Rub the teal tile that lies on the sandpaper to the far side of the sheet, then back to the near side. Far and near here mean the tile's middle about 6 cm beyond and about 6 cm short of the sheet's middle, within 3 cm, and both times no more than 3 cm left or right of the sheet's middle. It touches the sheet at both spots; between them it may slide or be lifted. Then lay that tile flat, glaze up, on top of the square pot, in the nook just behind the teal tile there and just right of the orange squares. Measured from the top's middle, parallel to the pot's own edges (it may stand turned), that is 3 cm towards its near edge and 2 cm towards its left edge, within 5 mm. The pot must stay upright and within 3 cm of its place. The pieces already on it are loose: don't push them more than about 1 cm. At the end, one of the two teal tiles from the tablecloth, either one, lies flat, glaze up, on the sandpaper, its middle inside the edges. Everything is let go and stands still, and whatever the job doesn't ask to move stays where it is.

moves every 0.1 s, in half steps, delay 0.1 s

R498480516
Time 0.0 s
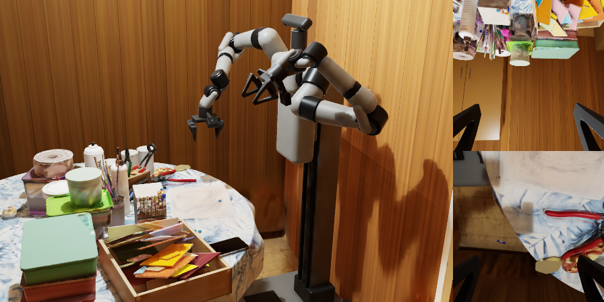C521 R479679755500600500406500466089e510591825 L518610654426561473536502407089e618626651

R496460535
R490444550
R485438552 Le485514494
R490442550e562432512 Le483518494
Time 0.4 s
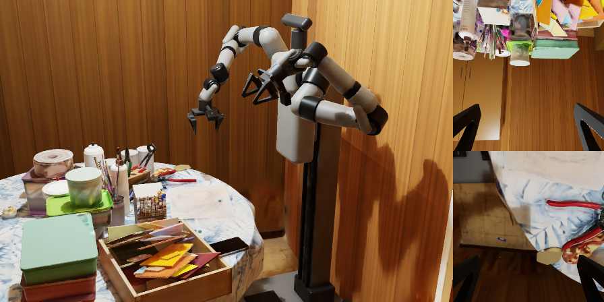C521 R479672761501600500406501466089e516584828 L518611654426562473536502407089e618626651

R491442548e565436509 L500496500497500501470
R485444546 L503498499499500502470
R482448542 L500502500501500498484
R494464534
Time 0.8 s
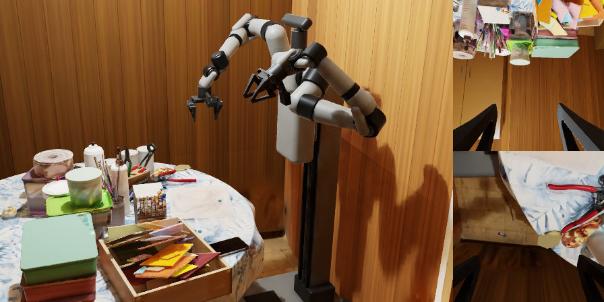C521 R478662769500600500406500465089e527573831 L518610654426561473536502407058e616628650

R495470526 L499502502500500500470
R494474521 L499500502500500500469
R496478518 L499500502500500500483
R496482516
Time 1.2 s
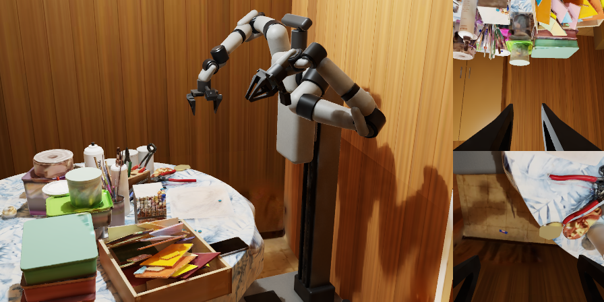C521 R477657774500600500406500465089e533570832 L518610654426561472536501407026e616628650

R497484514
R496486511
R496488511
R496488511e515490493
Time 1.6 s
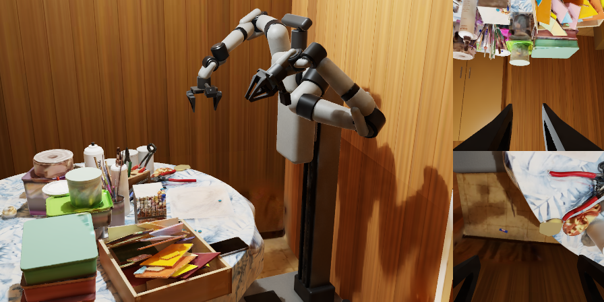C521 R477654776500600500406500465089e536569832 L518610654426561473536502407028e616628650

R496488511e515490493
R492484505
R492482493
R501496498
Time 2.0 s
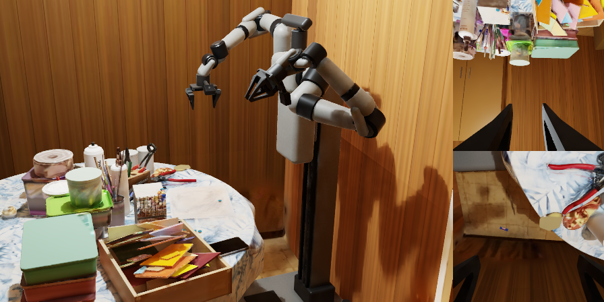C521 R476652779499600501406500467089e539567832 L518610654426561473536502407028e616628650

hold
hold
hold
hold
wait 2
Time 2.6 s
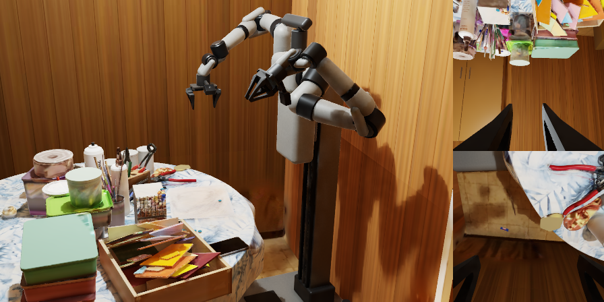C521 R476652779500600500406500467089e539567832 L518610654426561473536501407028e616628650

hold
hold
hold
hold
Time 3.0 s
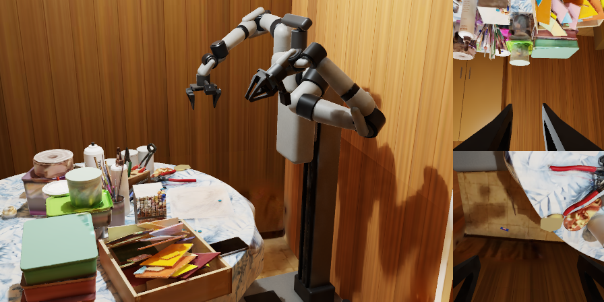C521 R476652778500600500406501466089e539567832 L518610654426561473536501407028e616628650

hold
L499502497e500500500
L498502495503498499500e498502499
L493504489506498500500e496502499
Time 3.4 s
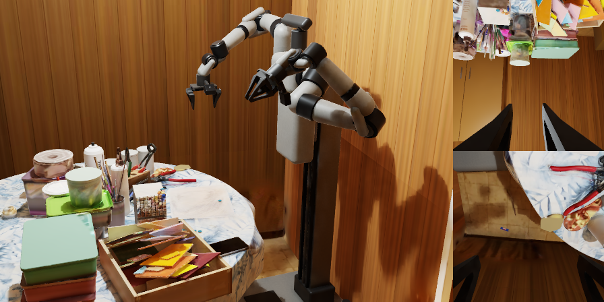C521 R476652778500600500406501466089e539567832 L518611654426562473536502407028e615628650

L490504481508494501500e496504499
L487506476510492502500e494506498
L485506471514490503500e492508497
L481508465516486504500e492510497
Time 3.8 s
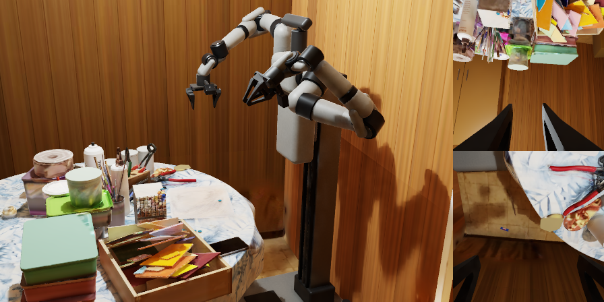C521 R476652778500600500406500466089e539567832 L516613651428564474539507408028e614629649

L478510462516484504500e489510494
L476516461516486502500e488510493
L475522459519484501500e486510493
L474526456522482499500e486512493
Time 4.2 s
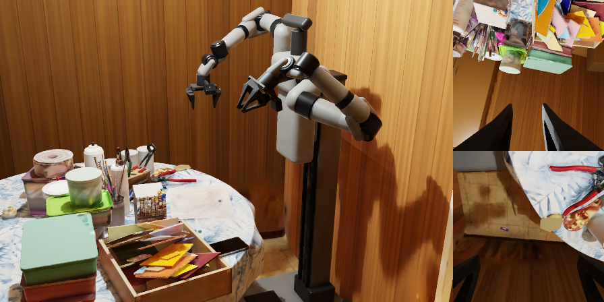C521 R476652778500600500406500466089e539567832 L511617645430567476546518413028e612631648

L472530454522480499500e484514492
L469536457522480499500e481514493
L468542460522482498500e479514492
L466546464523482496500e477514492
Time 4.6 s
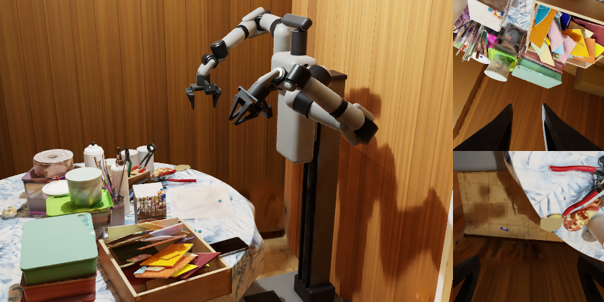C521 R476652778500600500406500466089e539567832 L505626637434573480557530423028e609633646

L465550468522480493500e476514491
L464556476522482493500e475516493
L462560482522482493500e474516495
L462564488522482491500e472516494
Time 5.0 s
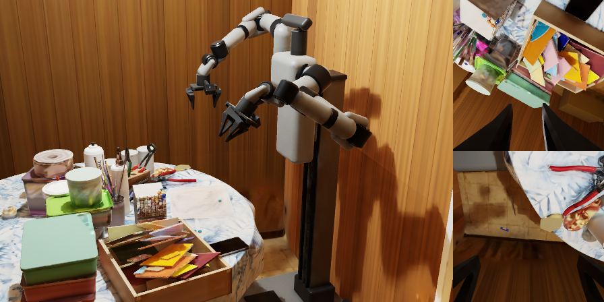C521 R476652778500600500406500466089e539567832 L497638633441580486567538436028e604636645

L462568499521484489500e470514495
L463568508519486488500e470514495
L464570517517488487500e469514497
L466570524516490487500e468514499
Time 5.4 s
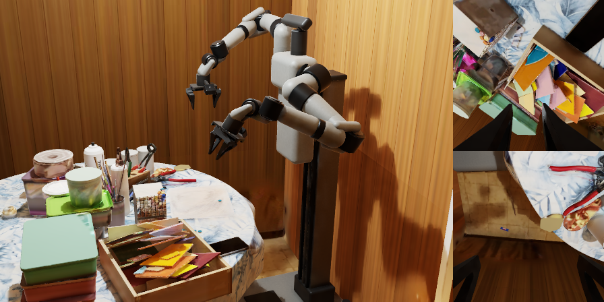C521 R476652778500600500406500466089e539567832 L490654636450587494576540449028e598639644

L467570532514490486500e467512498
L470568542512492485500e466510500
L472566552512494485500e466510500
L477562557510494484500e465508502
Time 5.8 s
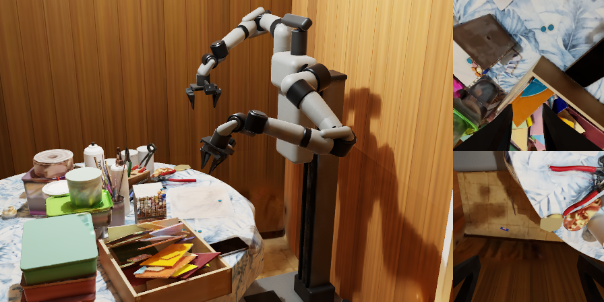C521 R476652778500600500406500466089e539567832 L484670646461592502583536457028e591642643

L482560561506496483500e465506502
L486556567506500485500e467506503
L491552569503500486500e469504503
L495548571501500485500e468502505
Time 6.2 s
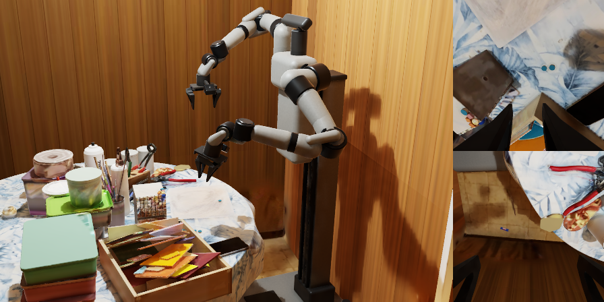C521 R476652778500600500406500466089e539567832 L481683661473596508587528459028e585643644

L501542573499502485500e468502505
L505538572498504489500e470500506
L510534570497506490500e473498505
L516532568497506490500e475498506
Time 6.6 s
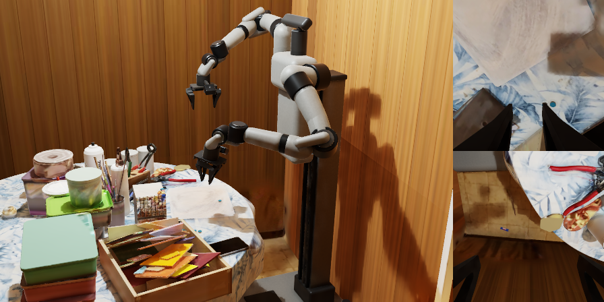C521 R476652778500600500406500466089e539567832 L483693678484598509588518456028e579643645

L516528561495504492500e475498506
L519526558495506492500e475498506
L524524556495506492500e476496506
L524520549492506493500e479496505
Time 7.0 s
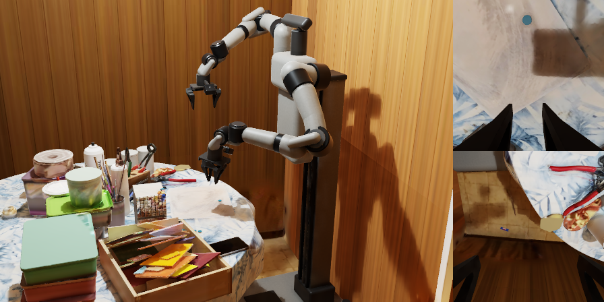C521 R476652778500600500406500466089e539567832 L489700693492599508586511451028e574643646

L524516545493506495500e482496504
L522514538492506497500e483496505
L522512532492506497500e486494503
L522512527494504498500e488496504
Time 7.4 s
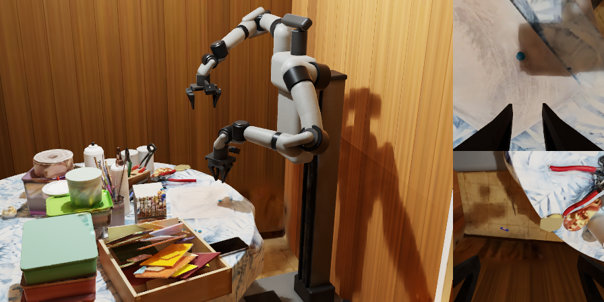C521 R476652778500600500406500466089e539567832 L495703704497600504584505445028e571642647

L516510521494504500500e490496503
L513508516494504500500e490496503
L510506512e493498502
L505504504e496498500
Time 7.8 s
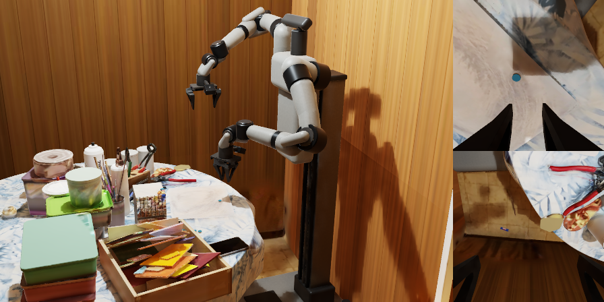C521 R476652778500600500406500466089e539567832 L500705709499600502581502442028e569641648

L502504501497500501500e497498501
Le497500501
L495500496
L495500496
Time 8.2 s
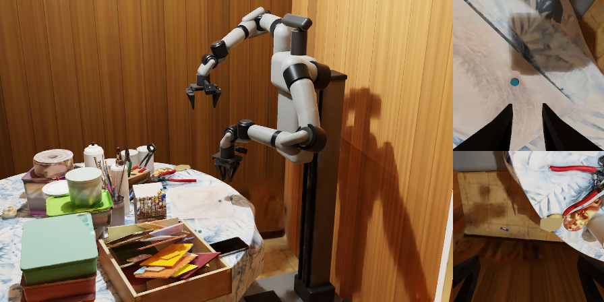C521 R476652778500600500406500466089e539567832 L501705710499600501581501441028e569641648

L495502496
L495502496
L496502499
hold
hold
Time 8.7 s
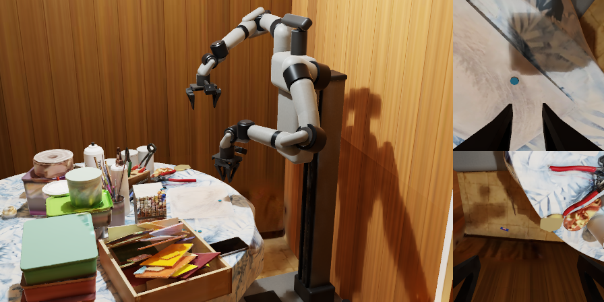C521 R476652778500600500406500466089e539567832 L501705710499600500581501442028e569641648

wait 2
L487526500
L475550499
L478544501
L487534506e478498507
L488532508e477494504
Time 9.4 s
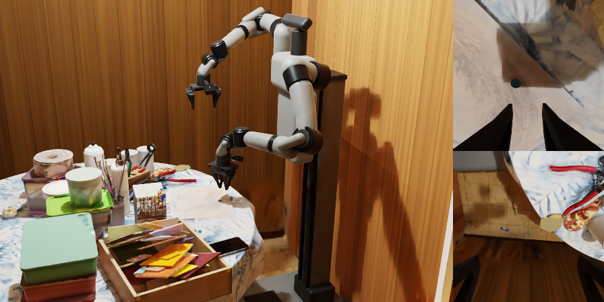C521 R476652778500600500406500466089e539567832 L497713708499600499582500443028e566643650

L492534504
L490526505
L493520508
L499518508
